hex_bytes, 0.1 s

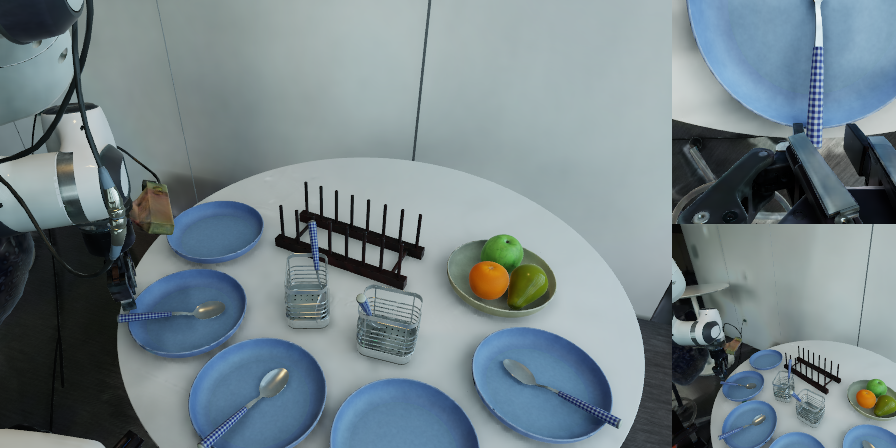R -363 626 622, 1 100 -5, 35 -5 -94, 35. Camera 710, 0 60 80, 100 0 0

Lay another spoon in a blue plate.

88A86D7967D08BC786966
